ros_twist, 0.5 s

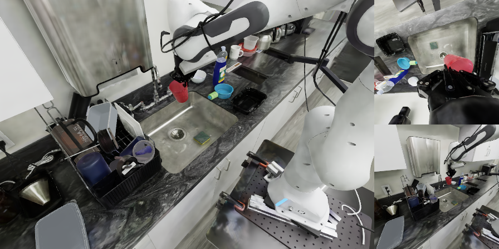R 546 -51 301, 6 -15 -99, 36 93 -12, 5. Camera 123 495 782, 41 -54 -73, -80 -60 0

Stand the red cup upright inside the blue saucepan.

twist: {linear: {x: -0.008, y: -0.138, z: -0.049}, angular: {x: 0.06, y: -0.03, z: -0.09}}
gripper: {position: 0.000}
